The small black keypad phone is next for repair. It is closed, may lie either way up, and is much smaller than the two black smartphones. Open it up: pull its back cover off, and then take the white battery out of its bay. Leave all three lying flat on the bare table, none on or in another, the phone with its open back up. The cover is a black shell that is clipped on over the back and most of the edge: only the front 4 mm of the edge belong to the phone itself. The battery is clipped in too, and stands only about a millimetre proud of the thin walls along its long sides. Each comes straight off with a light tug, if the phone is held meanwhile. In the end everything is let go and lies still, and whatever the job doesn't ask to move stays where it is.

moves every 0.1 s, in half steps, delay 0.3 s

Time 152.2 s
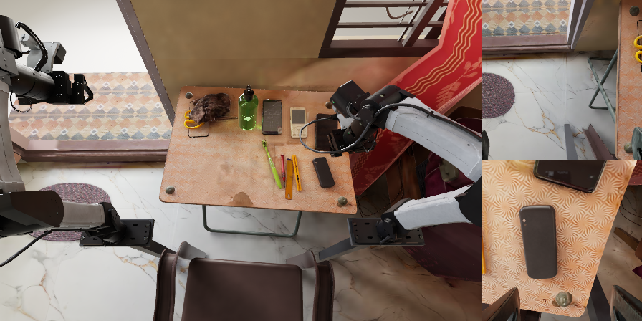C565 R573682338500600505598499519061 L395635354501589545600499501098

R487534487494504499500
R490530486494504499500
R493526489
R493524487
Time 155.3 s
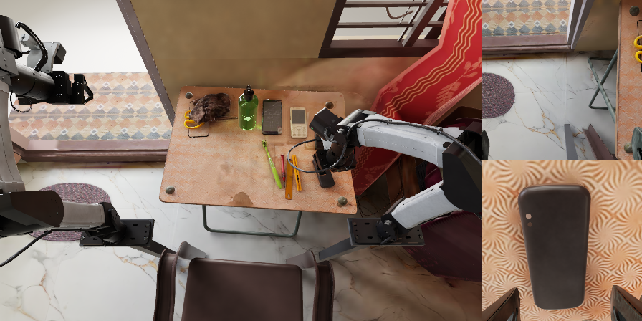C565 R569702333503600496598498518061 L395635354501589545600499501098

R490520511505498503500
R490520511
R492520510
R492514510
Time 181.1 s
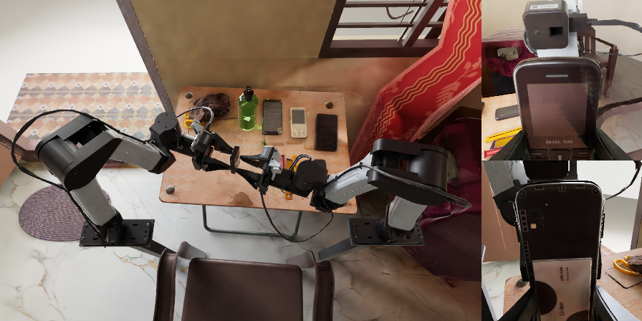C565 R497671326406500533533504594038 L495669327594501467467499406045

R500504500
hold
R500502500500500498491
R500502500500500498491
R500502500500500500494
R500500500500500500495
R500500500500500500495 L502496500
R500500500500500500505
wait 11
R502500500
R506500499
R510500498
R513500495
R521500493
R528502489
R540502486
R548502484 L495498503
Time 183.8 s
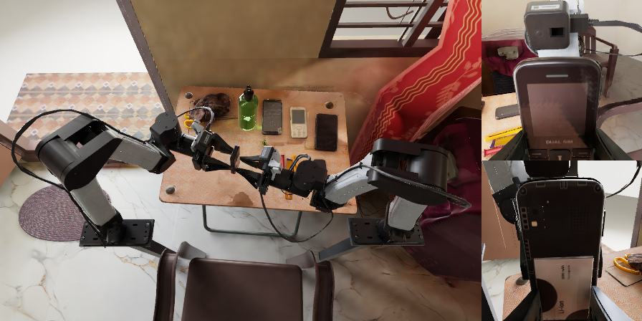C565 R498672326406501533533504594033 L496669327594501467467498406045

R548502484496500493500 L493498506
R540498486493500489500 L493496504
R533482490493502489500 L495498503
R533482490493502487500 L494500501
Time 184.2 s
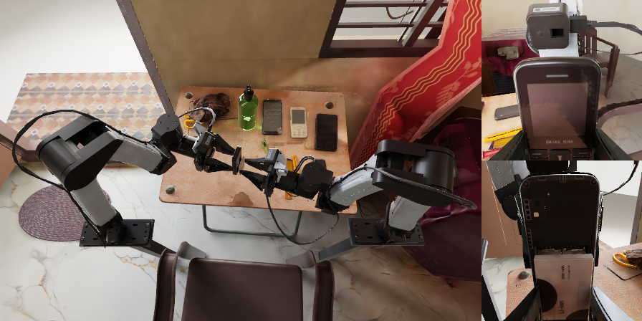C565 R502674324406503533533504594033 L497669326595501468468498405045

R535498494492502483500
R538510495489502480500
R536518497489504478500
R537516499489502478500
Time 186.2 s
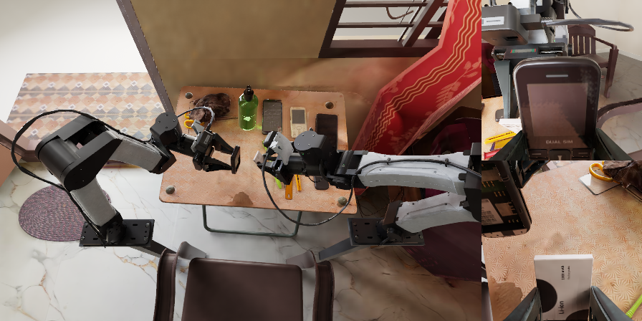C565 R514680331424558530541507591033 L496668327594501467467499406045

R498508517492498483500
R498508517491500481500
R496508517491500481500
R496508517493498481500
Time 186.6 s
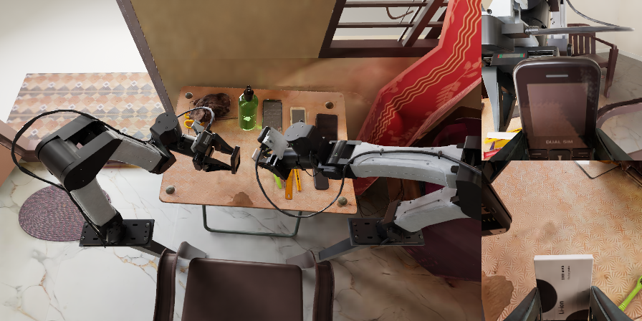C565 R514681334431567527542507590033 L496668327594501467467499406045

R498510517494498483500
R500512518493500481500
R500512516491500481500
R496510517491500481500
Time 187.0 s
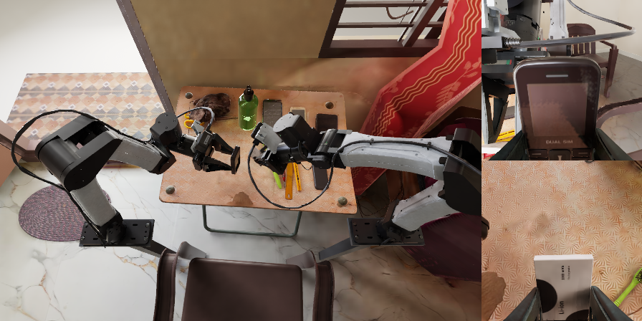C565 R512683337439576524544506590033 L496668327594501467467499406045

R498510519493500481500
R500512518493500481500
R502514518493500479500
R502514518493500479500
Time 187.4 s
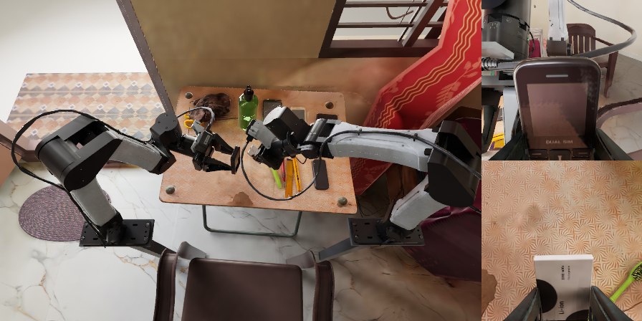C565 R511685340448583520545506589033 L496668327594501467467499406045

R503514520493500479500
R504516518493500479500
R504518518492502477500
R504520518492502477500
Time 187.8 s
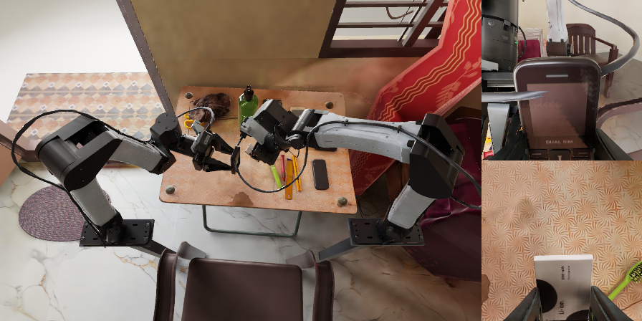C565 R510687342456589516545506589033 L496668327594501467467499406045

R506520517492502477500
R508520517492502477500
R510520516492502475500
R510520516492500475500
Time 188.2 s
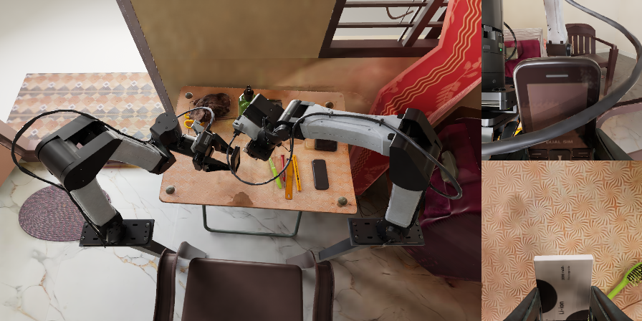C565 R508689345466593512546506588033 L496668327594501467467499406045

R512522516492500475500
R515524513492500475500
R515526511492502473500
R514526509492502473500
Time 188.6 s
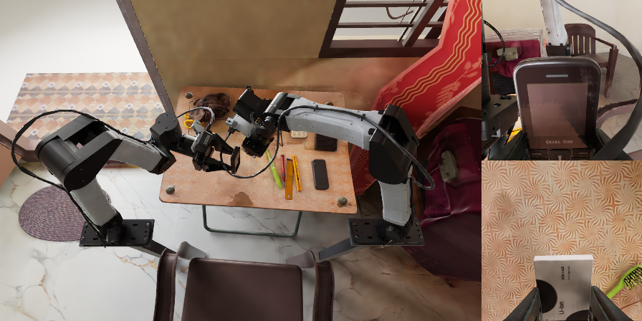C565 R507692347476597507548505588033 L496668327594501467467499406045

R514526509492500473500
R518528506492502473500
R519536504492502473500
R521542503492502473500
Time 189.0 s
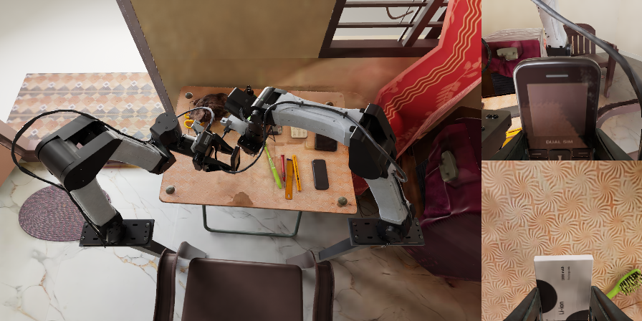C565 R506695349486599504549504587033 L496668327594501467467499406045

R520534499493500479500
R520532499494500485500
R518528498498500490500
R513526501501500494500
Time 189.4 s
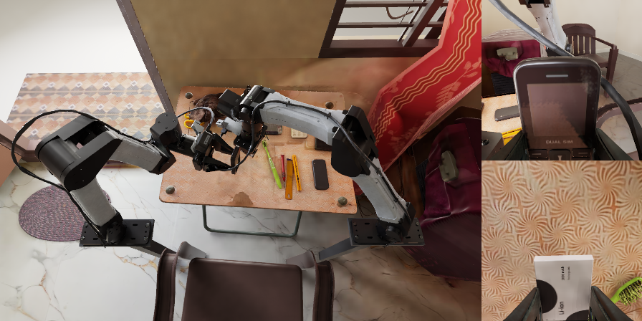C565 R506700351496600500549502587033 L496668327594501467467499406045

R513532501
R513530501
R511530502
R507528502
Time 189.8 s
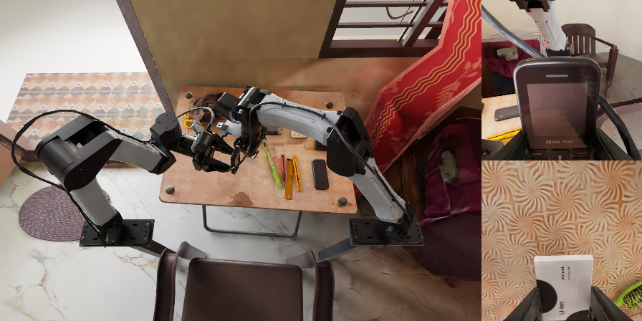C565 R507702350499600498549502587033 L496668327594501467467499406045

R509534502
R511534502
R511530502
R511526502
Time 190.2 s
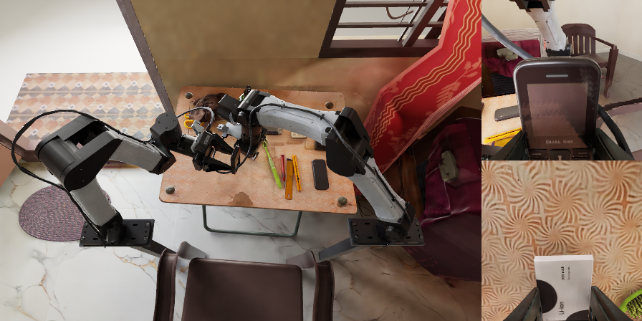C565 R507705350499600498549502587033 L496668327594501467467499406045

R511520502
R512520499
R512520499
R512520499
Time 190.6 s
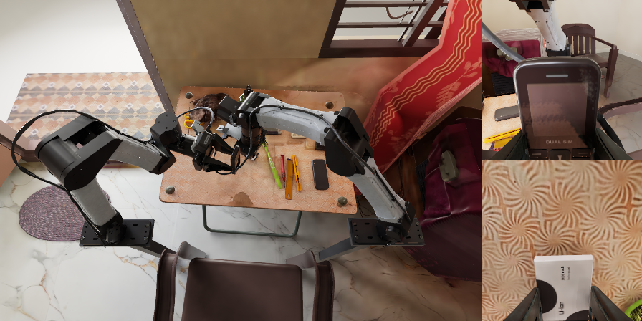C565 R507706351499600499549502587033 L496668327594501467467499406045

R510514500
R505508503
R502504501
hold
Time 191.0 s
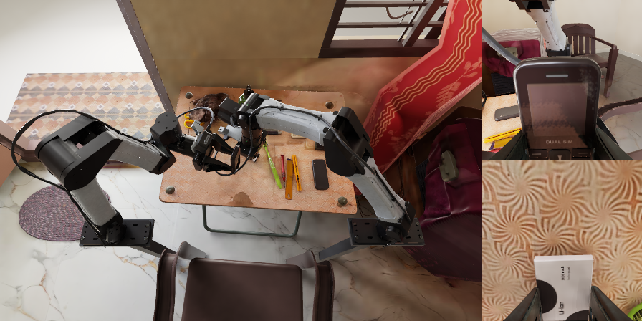C565 R508708350501600498549501587033 L496668327594501467467499406045

hold
hold
hold
R500500500498500500514
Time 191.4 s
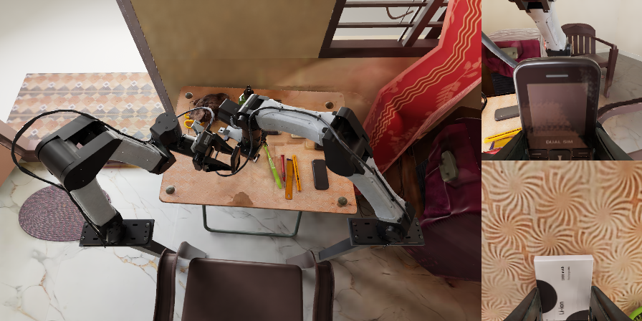C565 R508709350501600499549500587033 L496668327594501467467499406045

R500500500498500500511
R500500500498500500506
hold
hold
hold
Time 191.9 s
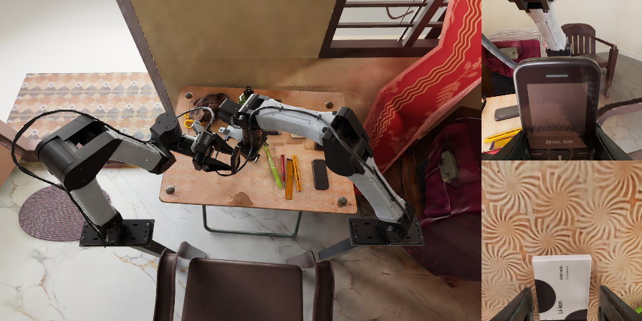C565 R508709351501600499549500587044 L496668327594501467467499406045

R500488498
R500478498
R506462492504500509500
R512448489509500519500
R514434482514498532500
R501414487522498548500
R484412494527496559500
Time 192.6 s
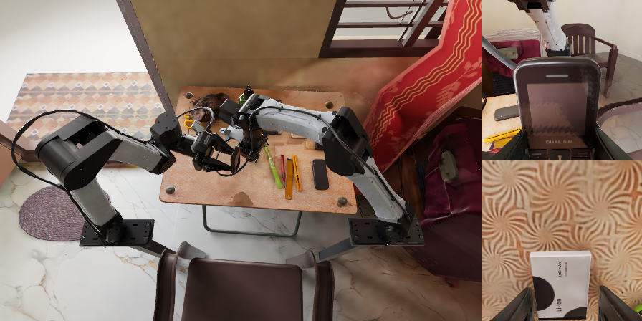C565 R510709350503600498549501587044 L496668327594501467467499406045

R473414498530496565500
R465420500530496567517
R463422499530496567517
R460418495530496567510
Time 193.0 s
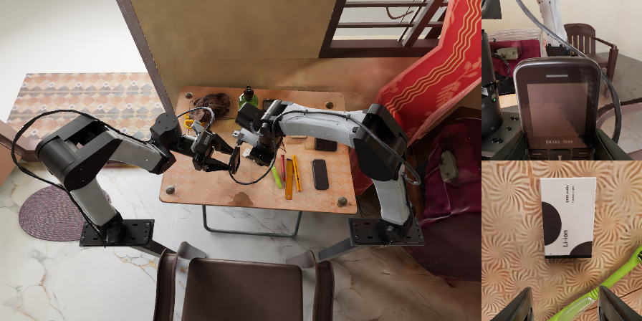C565 R517703344490599503548502587044 L496668327594501467467499406045

R457414492531496569500
R454410490531496571500
R454408486529496571500
R451406483529494571500
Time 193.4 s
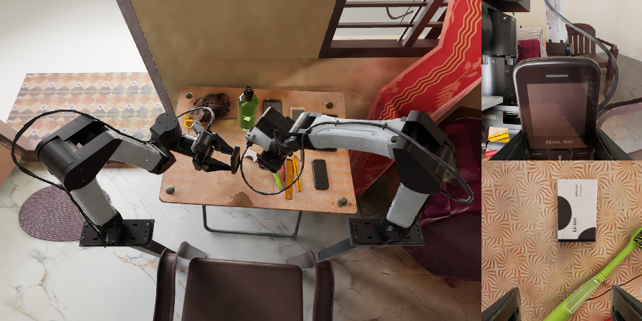C565 R519698341468594513547504588060 L496668327594501467467499406045

R448404480527494572500
R449402477527496572500
R449398477527496572500
R449394475528496574500
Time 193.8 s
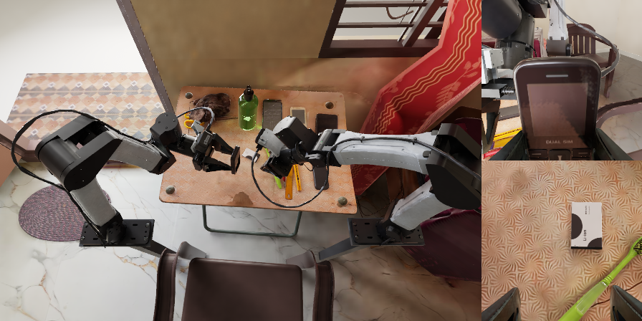C565 R519693337446581522544504590060 L496668327594501467467499406045

R449392477528498575500
R449390477528498575500
R449386477528498575500
R448380482529500577500
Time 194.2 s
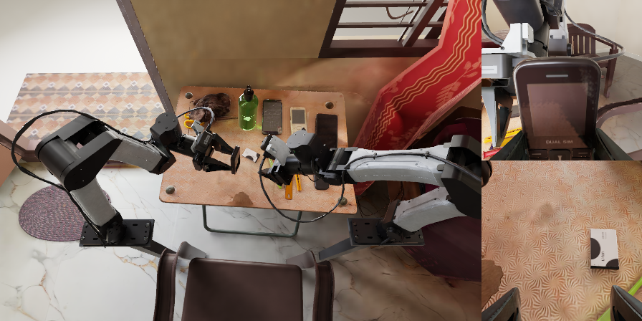C565 R516689332428564527540505592060 L496668327594501467467499406045

R449382483529502577500
R449394485528502575500
R454398486525502572500
R464400494522502565500
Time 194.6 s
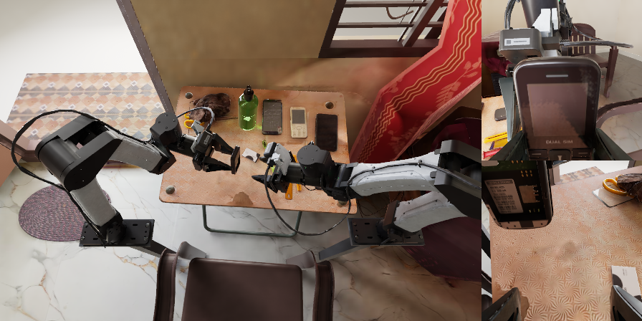C565 R510683327414541530535505594060 L496668327594501467467499406045

R471400499515502554500
R476406502513504544500
R475418500508502535500
R473428500507502529500
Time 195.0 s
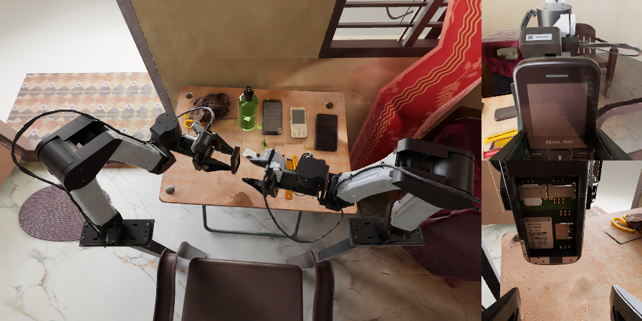C565 R503680325407520531533503594060 L496668327594501467467499406045

R475434500504502526500
R477440499504502524500
R477444499504502524500
R482448500503502522500
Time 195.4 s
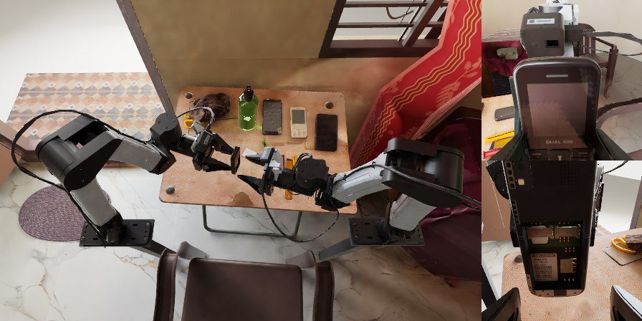C565 R500676326406512532533503594061 L496668327594501467467499406045

R487450499503502522500
R493448498503500520500
R493448498503500520500
R493448496503500520500
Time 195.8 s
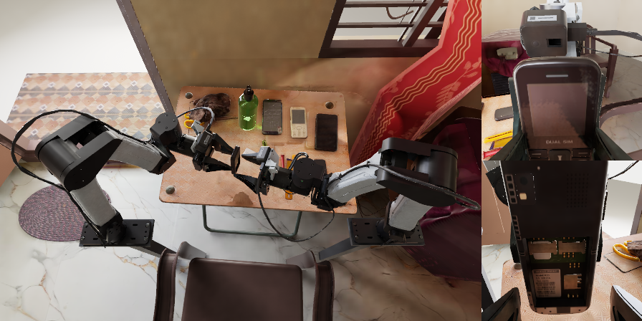C565 R498675326406510533533502594061 L496668327594501467467499406045

R495448495503500520500
R495452497502500518500
R498462499501502514500
R500472500500502510500
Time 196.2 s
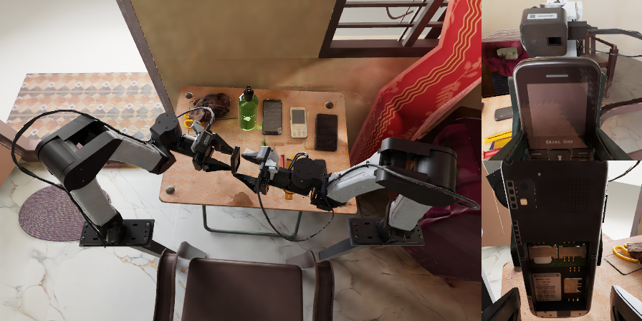C565 R497674326406508533533503594061 L496668327594501467467499406045

R502480500499502506500
R502488500
R502492500
hold
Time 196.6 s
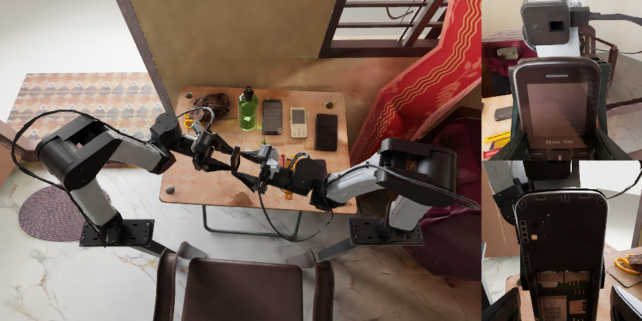C565 R497670325406502533533504594061 L496668327594501467467499406045

hold
R500504500
R500504500
R500504500
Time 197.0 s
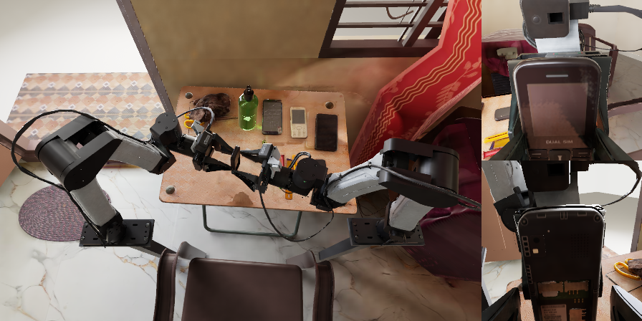C565 R497668326406501534534505594061 L496668327594501467467499406045

R500504500
R500504500
R500504500
R500506500
R500504500
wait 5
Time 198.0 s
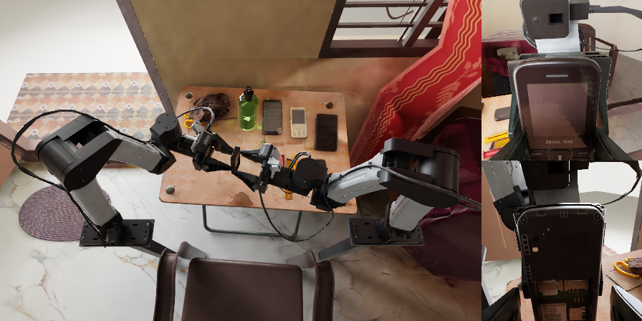C565 R497669326406501534534505594061 L496668327594501467467499406045

R500500500500498500471
R500500500500498500471
R500500500500498500484
R500500500500500500492
R500500500502500500492
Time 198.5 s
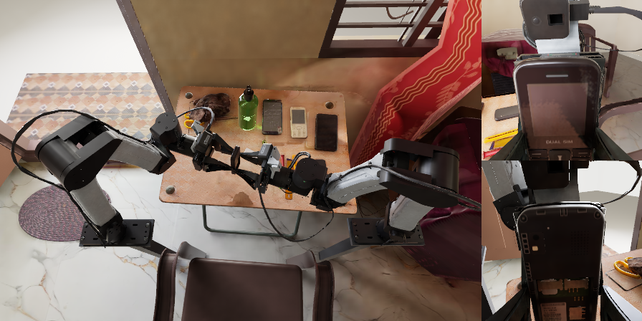C565 R497669326406501534534505594044 L496668327594501467467499406045

R500500500500500500492
L500500500500500500514
L500500500500500500514
L500498500500500500511
L500500500
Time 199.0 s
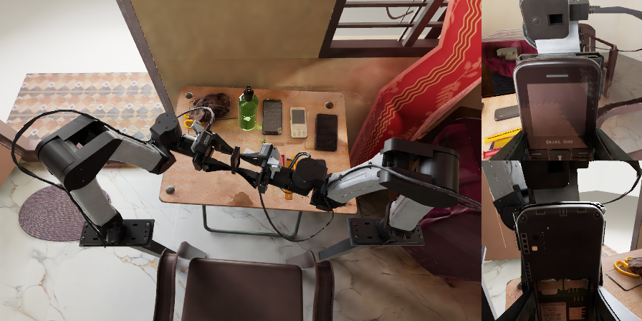C565 R497669326406501534534505594040 L496668327594501467467499406045

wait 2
R504496499
R507498496
R515498494 L485498514500494500500
R525498492 L471496525500488500500
R533500490 L453490546500480500500
R534498488 L446488556498478500500
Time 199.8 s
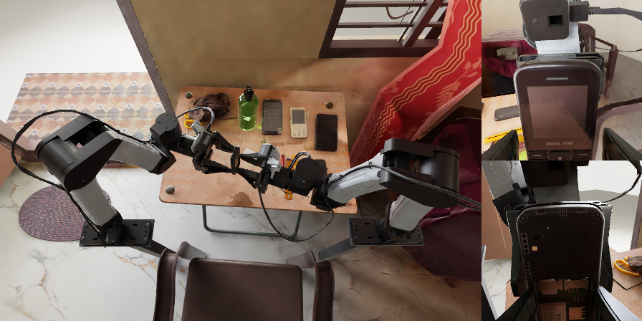C565 R497669325406502534534505594040 L496668327594501467467499406058

R529496491 L454492548498482500500
R525500494499500494490 L456494548496482501500
R523504494494502485490 L456496550495482503500
R523512494490502476490 L452492557494480501500
